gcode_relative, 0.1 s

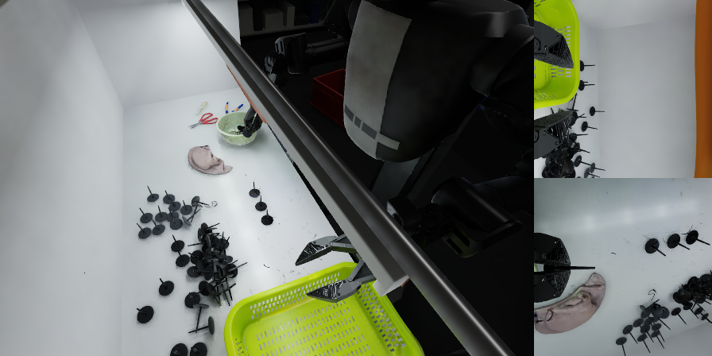R 256 -351 118, 55 29 -78, 83 -30 47, 4. L 382 228 207, 95 -16 -27, -17 -99 -1, 56. Camera 531 371 700, -29 -61 -74, -90 43 0

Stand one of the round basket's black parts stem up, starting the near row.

T1 G91 G1 X4.6 Y35.3 Z-15.1 A7.0 B0.4 C1.2 S0.0
T2 G91 G1 X0.0 Y0.0 Z0.0 A0.0 B0.0 C0.0 S55.8
